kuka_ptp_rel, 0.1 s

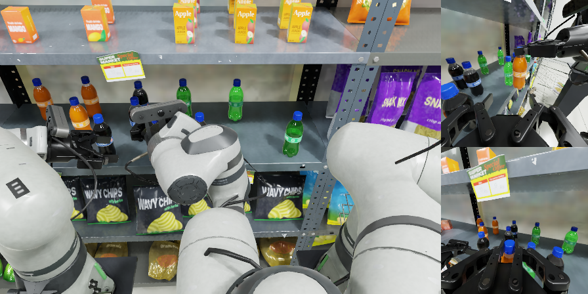R joints -30 -92 105 -151 0 201 100, 375 155 206, 94 31 -17, 31 -95 0, 27. L joints -43 -77 120 -167 39 149 88, 344 267 123, 39 -84 -38, -90 -43 1, 88. Camera -328 13 690, 76 -5 -64, -5 -100 2

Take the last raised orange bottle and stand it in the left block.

R: PTP_REL {A1 -0.29, A2 0.23, A3 -0.32, A4 0.71, A5 -0.20, A6 -0.48, A7 -0.24}
R: GRIP(0.3)
L: PTP_REL {A1 -2.16, A2 -0.69, A3 0.90, A4 -0.13, A5 2.05, A6 1.83, A7 -1.55}
L: GRIP(88.2)
